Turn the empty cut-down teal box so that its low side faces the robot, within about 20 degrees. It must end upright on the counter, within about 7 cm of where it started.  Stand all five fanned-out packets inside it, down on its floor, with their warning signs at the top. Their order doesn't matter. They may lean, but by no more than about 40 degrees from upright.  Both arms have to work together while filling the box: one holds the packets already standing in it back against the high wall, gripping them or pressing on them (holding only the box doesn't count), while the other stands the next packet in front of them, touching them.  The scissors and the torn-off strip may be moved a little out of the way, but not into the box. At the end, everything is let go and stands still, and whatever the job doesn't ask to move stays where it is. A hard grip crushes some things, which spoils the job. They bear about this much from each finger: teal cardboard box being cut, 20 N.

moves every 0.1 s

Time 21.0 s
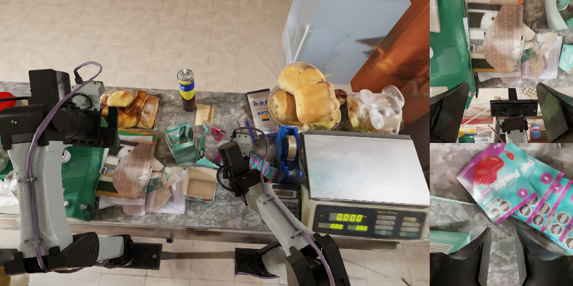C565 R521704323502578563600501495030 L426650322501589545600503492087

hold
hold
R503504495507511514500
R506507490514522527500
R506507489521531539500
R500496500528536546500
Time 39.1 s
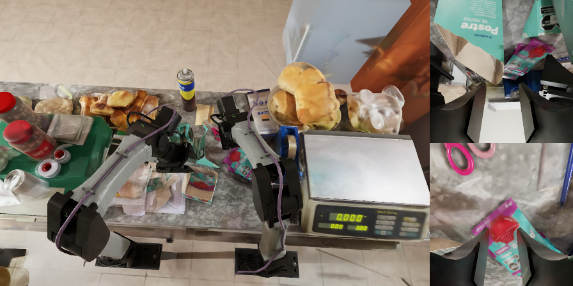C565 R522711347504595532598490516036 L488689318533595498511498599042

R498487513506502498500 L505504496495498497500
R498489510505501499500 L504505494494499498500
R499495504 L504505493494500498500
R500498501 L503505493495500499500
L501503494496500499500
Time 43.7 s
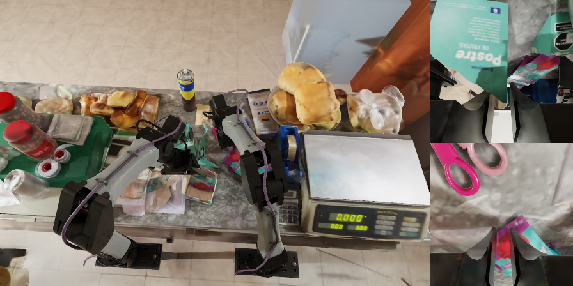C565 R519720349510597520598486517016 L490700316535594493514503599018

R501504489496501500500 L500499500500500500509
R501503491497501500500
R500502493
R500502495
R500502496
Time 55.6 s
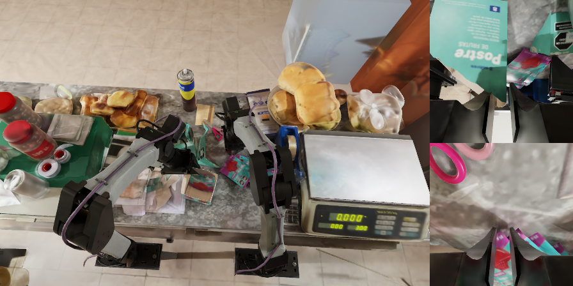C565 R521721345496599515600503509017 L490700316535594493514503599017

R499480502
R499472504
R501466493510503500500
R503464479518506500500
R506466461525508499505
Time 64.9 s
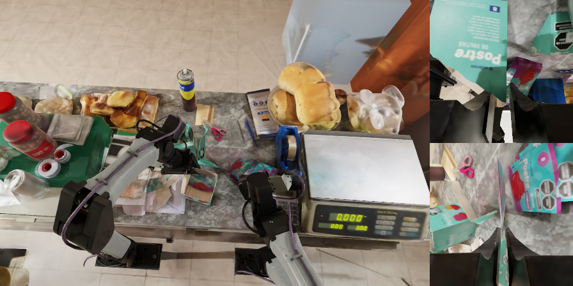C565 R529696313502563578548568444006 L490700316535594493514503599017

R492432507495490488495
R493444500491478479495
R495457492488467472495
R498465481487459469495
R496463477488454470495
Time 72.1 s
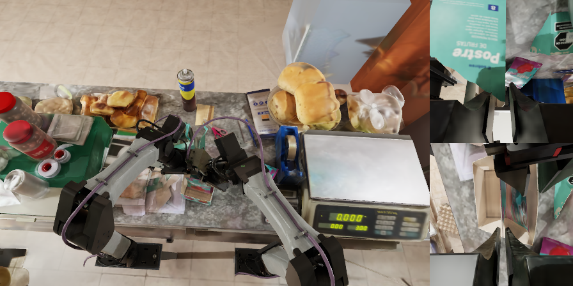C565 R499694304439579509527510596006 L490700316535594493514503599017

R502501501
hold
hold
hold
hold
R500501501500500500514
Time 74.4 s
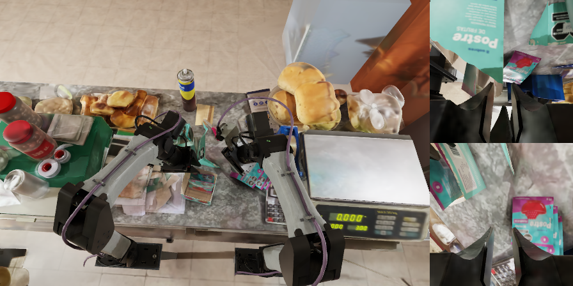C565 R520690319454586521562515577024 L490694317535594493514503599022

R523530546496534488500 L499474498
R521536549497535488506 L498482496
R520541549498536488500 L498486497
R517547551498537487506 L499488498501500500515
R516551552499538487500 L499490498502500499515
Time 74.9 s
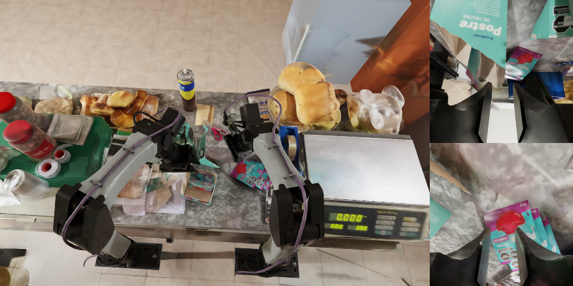C565 R525707335474594524587512547033 L490692316534594491514505599032

R512535539502528490500 L497492496502500499525
R510517525504519492500 L496494494503500499517
R507501514505511494500 L496495494502500499510
R505497511505507495500 L497496495
R504498509504505496500 L499496499
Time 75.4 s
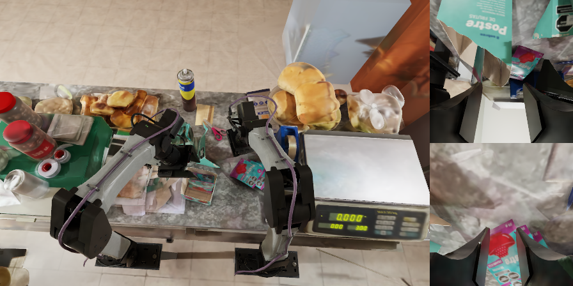C565 R527714341484595527595507531034 L489691315534594491514504599052

R503499507504504496500 L499496499
R502499506503503497500 L499496499
R501499503502502498500 L499496499
L500497498
L500498499
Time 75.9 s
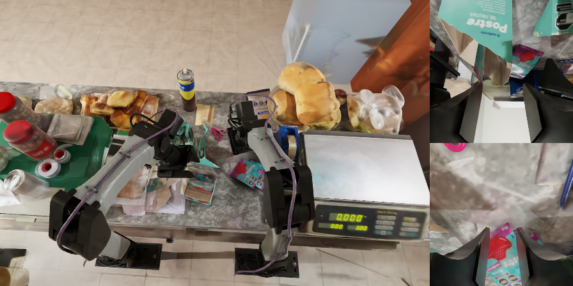C565 R528714343488595530596504528034 L489690315534594492514503599052

hold
hold
hold
R503505501495502499494 L500499497501500500506
R505510502490504498494 L499499494501500500506
R507514503487505497490 L498499493501500500510
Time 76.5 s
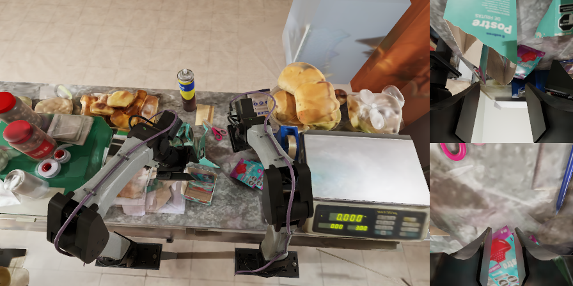C565 R527713346488595530596503527027 L488690313534594492514503599059

R509521496484506497493 L499498494501500500507
R510522488484506497489 L500499496501500500510
R509520487485505497493 L500500497500500500507
R508517488489504497500 L501507499
R508515489491503498500 L501514500
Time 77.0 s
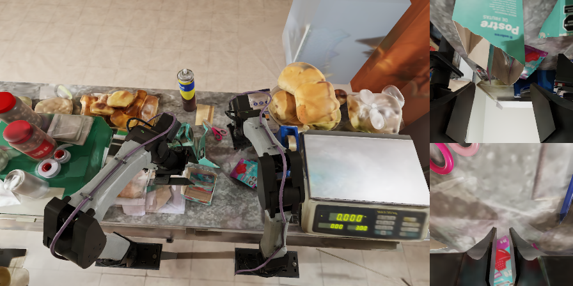C565 R527718347492597521597503522016 L487691311534594492514504599071

R508513486493502499500 L502520501
R508513485493502499500 L503521504
R508513482493502499500 L504519506503500499500
R509513479493502499500 L505517507503500499500
R509511479493501499500 L505513507
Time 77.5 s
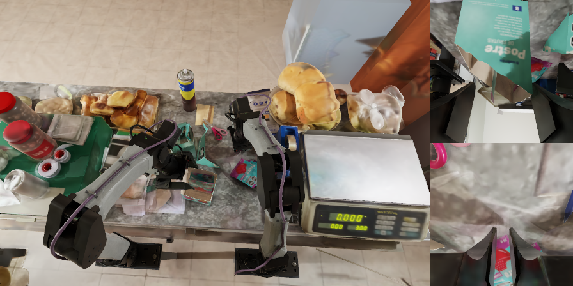C565 R528721345493598518598503522016 L487698310534594491514504599071

R509507483495501499500 L505509507
R507503488497502499500 L504507507502500499495
R507501489497502500500 L504506507501499500495
R504500487498505500500 L504506507500500500495
R502499485498507500500 L504505509500499500495
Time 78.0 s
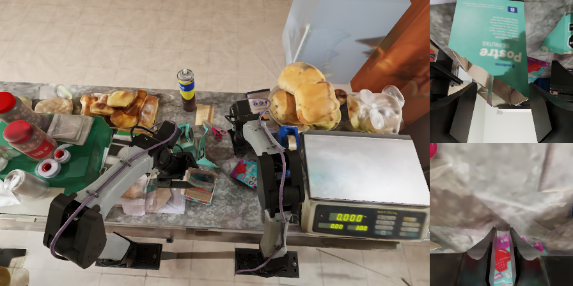C565 R528722342493599516598503520016 L487699311535593493514502599065

R500498482498509500500 L504505511500500500495
R499496481499510500500 L505505512500500500495
R500496484499508500500 L505504513500500500495
R500496487499505499500 L506502513501500500495
R501497492499503499500 L506500513501500500495
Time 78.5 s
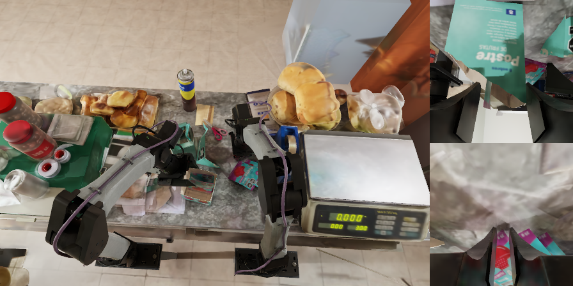C565 R528722339495599516599503511016 L488700311534594492514503599056

R502498492 L505500511501500500495
R502498492 L505500511501500500495
R502498492 L504501509501500500495
R502498493 L504501509501500500495
R501498495 L503501508501499500495
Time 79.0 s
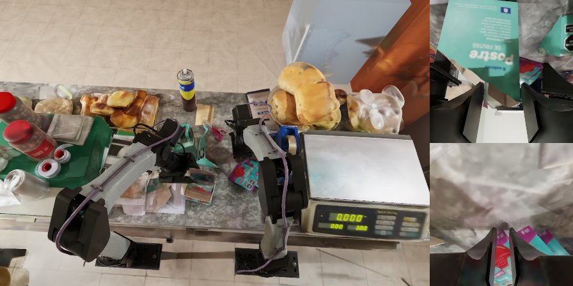C565 R528722338496599516599503510016 L488700313534594492515503599047

R501499496 L502501506501499500495
R501500497 L501500504501499500495
R500500498 L501500503501500500495
L500500502500499500495
L500500501500500500495
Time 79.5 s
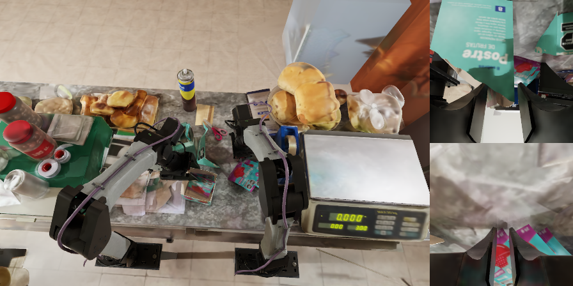C565 R528721338496599516600503510016 L489700314535594493515502599038

L500501500500500500495
L500500500500500500495
L500500500500500500495
L499501500500500500495
L500501500500500500495
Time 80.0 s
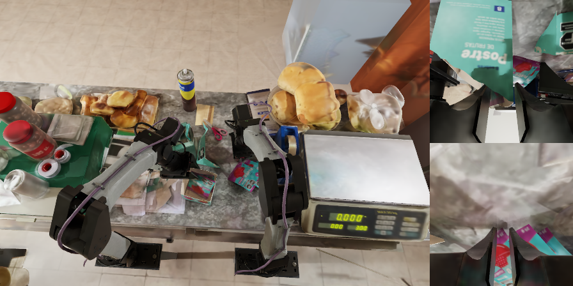C565 R528721338496599516599503510016 L489700314535593493515502599030

L499501499
L500501499
hold
hold
hold
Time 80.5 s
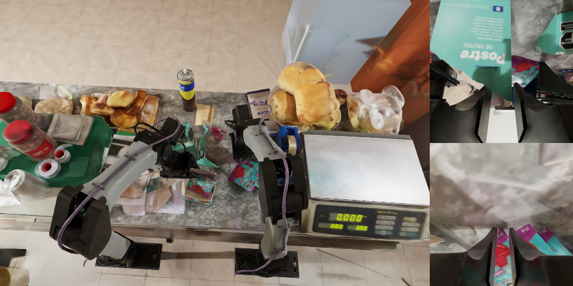C565 R528721338496599516599503510016 L489700314535593493515502599028

L499501499499500501495
L499501499499500501495
L499501499500500501495
hold
hold
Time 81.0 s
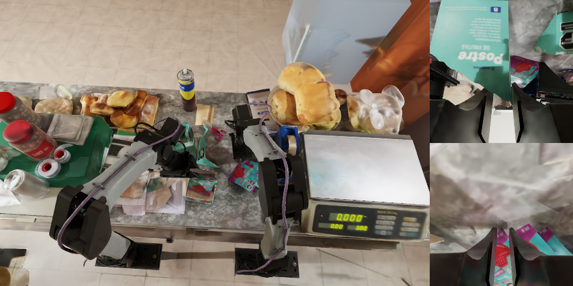C565 R528721337496599515599503510016 L489700314535593493515502599023

hold
L499500500499499500495
L499500500499500500495
L500500499499500500495
L500500499499500500509
hold
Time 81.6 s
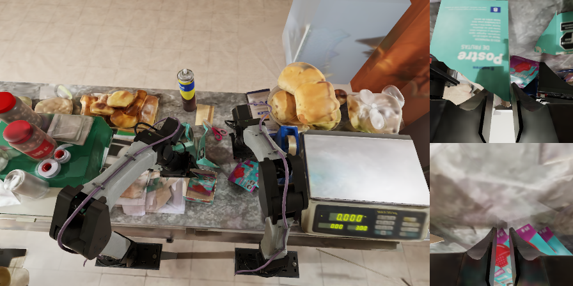C565 R528721337496599515599503510016 L489700314535593493515502599022

hold
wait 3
R500494502
R500487503
R500480503
R500475503
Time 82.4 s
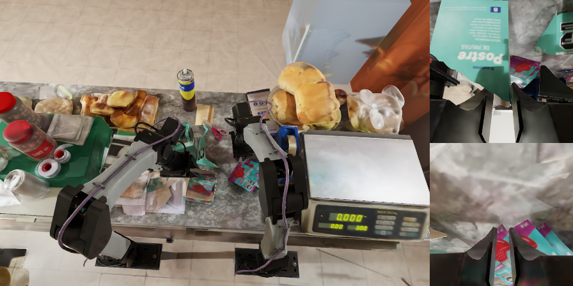C565 R528718338496599515600503510016 L489700314535593493515502599022

R502471490509503500500
R504467478517506500500
R510463454529509499507
R512462446539511498507
R516471449539516499508
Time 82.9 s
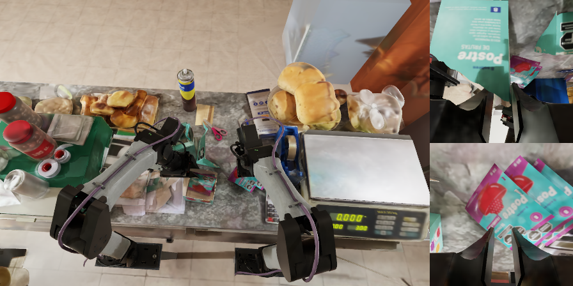C565 R532707316499593536600499503023 L489700314535593493515502599022

R518477462537520501500
R521486475528526505507
R523494477521529508505
R516497490513522507500
R510501498507515504500
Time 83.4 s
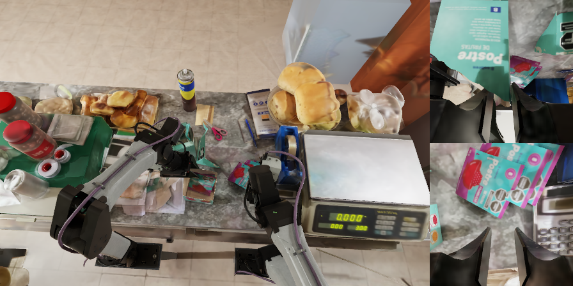C565 R538700303506578562598508480030 L489700314535593493515502599022

R505504504503508502500
R504505504501505501500
R504506504501504500500
R504505504501503500500
R503504504
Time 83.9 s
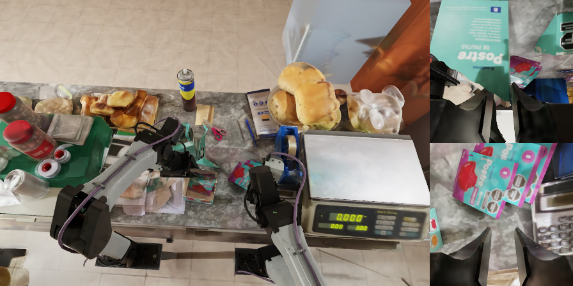C565 R540702302509579561596509474030 L489700314535593493515502599022

R501501505
R499498506
R499498505
R499499503
hold
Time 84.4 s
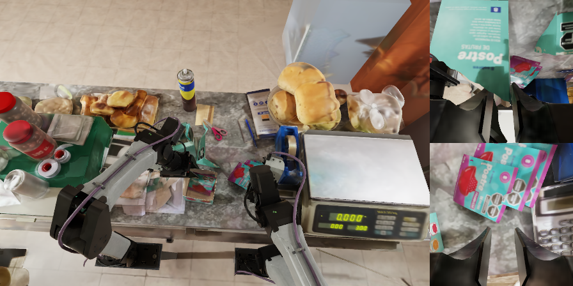C565 R540702304509578562596510474030 L489700314535593493515502599022

hold
hold
hold
R504506498505505513500
R509512497510510527500
R507514497515512539508
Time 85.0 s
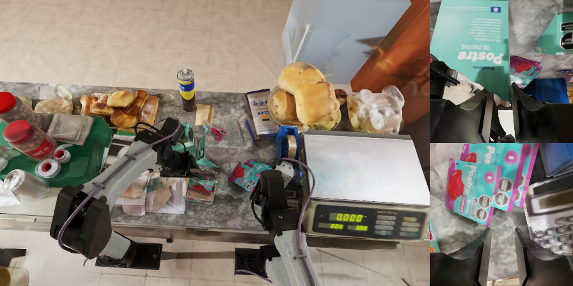C565 R546707302509577564590521462031 L489700314535593493515502599022

R495507503521510545508
R482502509524506547509
R477499512526504548505
R474495514523500538500
R474493514519496528500
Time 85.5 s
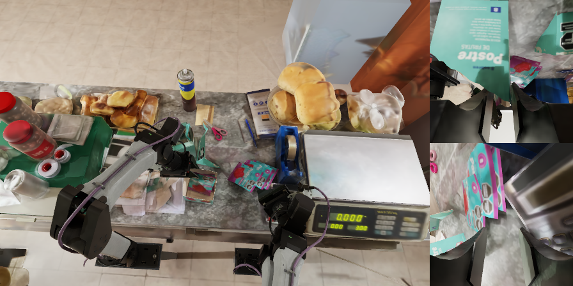C565 R547714302490560579556569454041 L489700314535593493515502599022

R478493511513494516500
R485490510510494510500
R490486509509495505500
R492487507507495503500
R491490504505495503500
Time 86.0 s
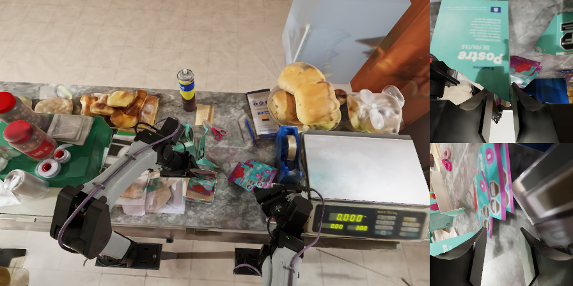C565 R545714304485554583550576459042 L489700314535593493515502599022

R491491503504495503500
R491492502504495503500
R492492502504495503500
R493494501503495502500
R495496501502497501500
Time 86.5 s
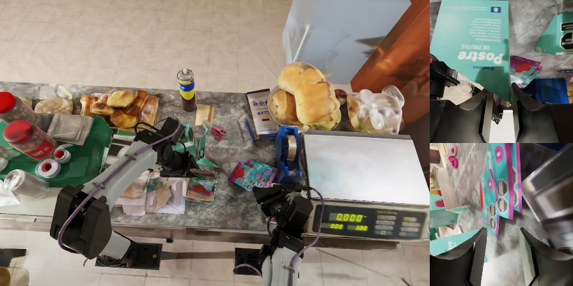C565 R543713304481551584550578463042 L489700314535593493515502599022

R497497500
hold
hold
hold
hold
R496502502
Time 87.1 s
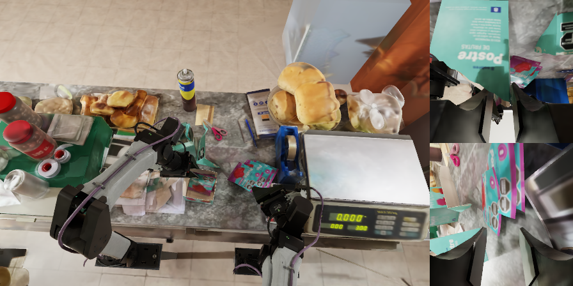C565 R542713304480551584550579464042 L489700314535593493515502599022

R493504504
R491505507
R494507510500503499500
R498509510500505499500
R501507510500506499500
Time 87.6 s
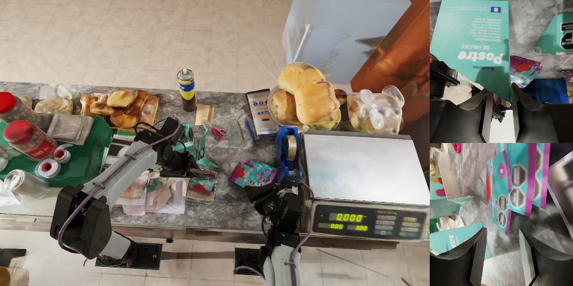C565 R536714305474552582550580466042 L489700314535593493515503599022

R505503509502507498500
R507499509502506497500
R508500506502506497460
R508501504501505498460
R507502503500505498477
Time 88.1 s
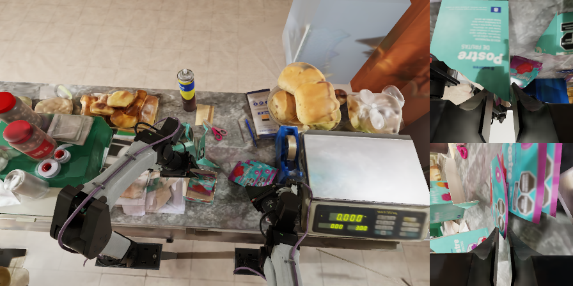C565 R535713308475548584549581468010 L489700314535593492515503599022

R508507500498504497491
R507509498497504497491
R507509498497504497492
R507510497496504497492
R506510497496503498492
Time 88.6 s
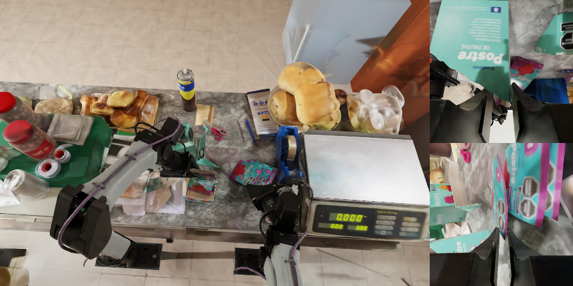C565 R536712309476547585549582469009 L489700314535593492515503599022

R505510496496503498492
R504510495496502498492
R503510495496502498492
R504510495496502498492
R504510495496502498492
R504510495495502498492
R501504496496502498492
R500497497496502498492
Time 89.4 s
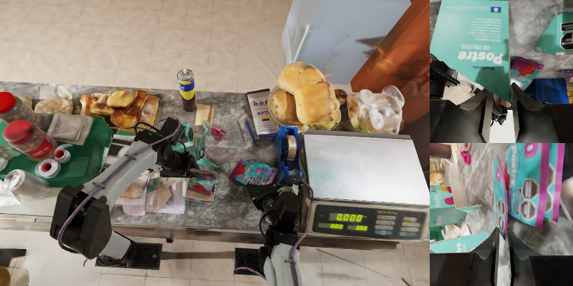C565 R536712309478546586549581469009 L489700314535593492515503599022

R499493499496502499492
R497492499495501500492
R495489501496500501492
R494487502497500501492
R493486502
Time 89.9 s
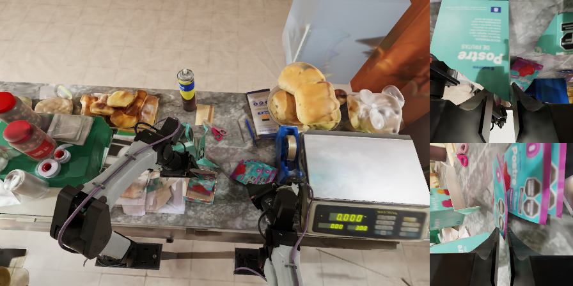C565 R536710309482551584551578464009 L489700314535593492515503599022

R493484503
R493483503500498503492
R492481504501498504492
R492481504501497503493
R492480503502497503493
